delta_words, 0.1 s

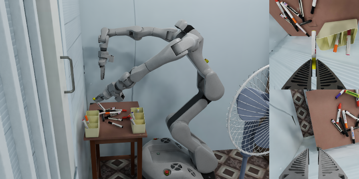R -281 642 2061, -8 100 -5, -10 -6 -99, 32. L -260 639 1547, -67 57 49, -29 41 -87, 13. Camera 870, 0 34 94, 100 0 0

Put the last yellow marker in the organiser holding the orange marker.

R right 0 tipaway 0 L left 2 up 12 near 20 tipnear 1 cw 1 tipleft 9 close 6
